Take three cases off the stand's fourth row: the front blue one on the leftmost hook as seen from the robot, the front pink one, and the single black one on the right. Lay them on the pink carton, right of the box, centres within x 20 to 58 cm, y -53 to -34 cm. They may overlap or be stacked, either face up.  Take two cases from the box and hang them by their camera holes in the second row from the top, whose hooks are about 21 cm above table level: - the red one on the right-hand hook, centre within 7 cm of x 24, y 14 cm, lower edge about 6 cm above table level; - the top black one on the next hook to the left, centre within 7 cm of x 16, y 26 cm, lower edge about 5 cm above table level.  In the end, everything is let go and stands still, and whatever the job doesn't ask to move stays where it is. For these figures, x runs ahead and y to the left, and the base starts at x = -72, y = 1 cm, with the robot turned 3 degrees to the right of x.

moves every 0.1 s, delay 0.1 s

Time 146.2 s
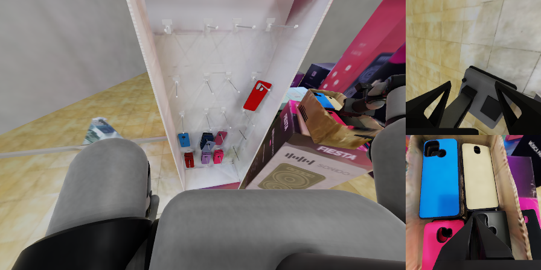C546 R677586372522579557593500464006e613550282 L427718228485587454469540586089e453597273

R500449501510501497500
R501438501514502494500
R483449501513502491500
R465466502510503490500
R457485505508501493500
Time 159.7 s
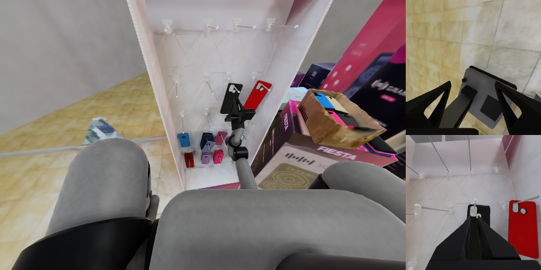C546 R540565371495438578599509514015e551609251 L427718228485587454469540586089e453597273

R503503491
R503503492500500498500
R503502491
R504503491
R503503492500500499500
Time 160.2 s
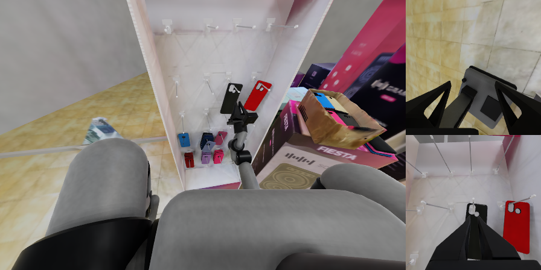C546 R542566367493438578599505514015e553610247 L427718228485587454469540586089e453597273

R502502495
R501500497
R501498498
R501498498
R501499498
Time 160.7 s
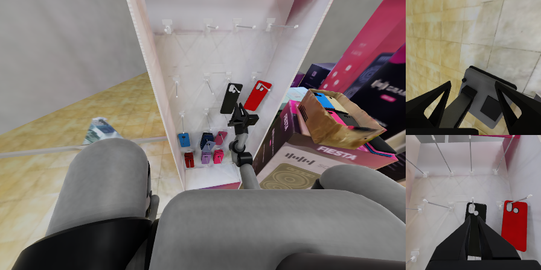C546 R542567366492438578599504513015e554610246 L427718228485587454469540586089e453597273

hold
hold
hold
hold
hold
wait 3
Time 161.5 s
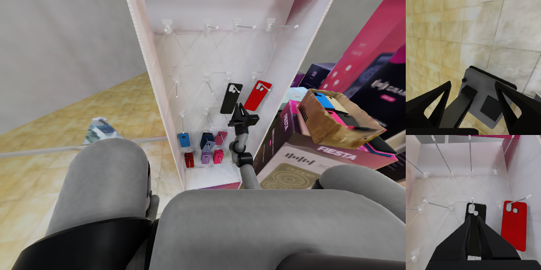C546 R543567366492438578599505514015e554610245 L427718228485587454469540586089e453597273

hold
hold
hold
hold
hold
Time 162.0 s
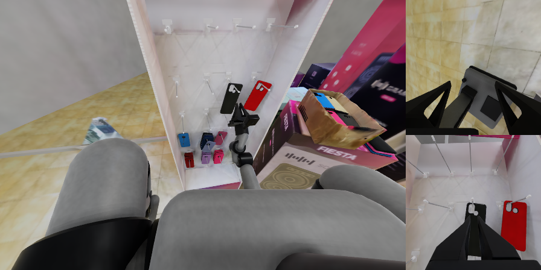C546 R543567366492438578599505514015e554610245 L427718228485587454469540586089e453597273

hold
hold
hold
hold
hold
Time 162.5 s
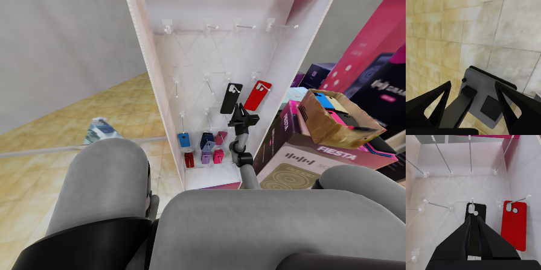C546 R543567366492438578599505514015e554610245 L427718228485587454469540586089e453597273

done
